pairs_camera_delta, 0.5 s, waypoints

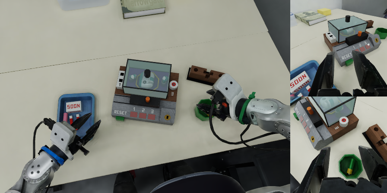R 166 9 603, -58 -17 80, 65 -69 32, 44. L -138 62 575, 58 -64 51, 80 56 -21, 26. Camera 686, 0 -35 -94

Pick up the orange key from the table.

R: position x=+197 y=+45 z=+28 rotation rx=-5.4 ry=+8.5 rz=-19.2 grip=+1 | L: position x=+0 y=+0 z=+0 rotation rx=+0.0 ry=+0.1 rz=+0.0 grip=-1
